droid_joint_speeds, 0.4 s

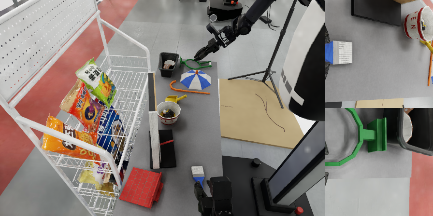R joints -39 -87 100 -79 -94 -21 12, 370 -614 29, 72 2 -69, 3 -100 -1, 25. L joints -78 76 -130 -86 49 -32 -38, 334 265 73, 14 -80 -58, -98 -17 0, 30. Camera 433 588 763, 9 -69 -71, -99 -13 -1

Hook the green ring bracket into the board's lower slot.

[-0.01, 0.09, -0.01, 0.10, -0.02, 0.02, 0.01, 0.74, 0.00, 0.00, 0.00, 0.00, 0.00, 0.00, 0.00, 0.68]
